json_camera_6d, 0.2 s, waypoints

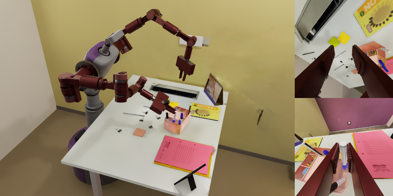R 182 92 1795, 85 52 5, -35 63 -70, 13. L 273 -156 2038, -13 81 57, 54 54 -65, 33. Camera 1279, 0 -83 -56
{"right": {"position": [0.182, 0.092, 1.795], "rotation": [0.396, -0.576, -0.715, -0.345, 0.628, -0.698], "gripper": 0.013}, "left": {"position": [0.273, -0.156, 2.038], "rotation": [0.834, -0.221, 0.505, 0.536, 0.539, -0.649], "gripper": 0.033}}

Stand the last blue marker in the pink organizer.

{"right": {"position": [0.182, 0.104, 1.803], "rotation": [0.394, -0.577, -0.716, -0.346, 0.629, -0.696], "gripper": 0.006}, "left": {"position": [0.273, -0.156, 2.038], "rotation": [0.835, -0.220, 0.505, 0.535, 0.540, -0.649], "gripper": 0.033}}
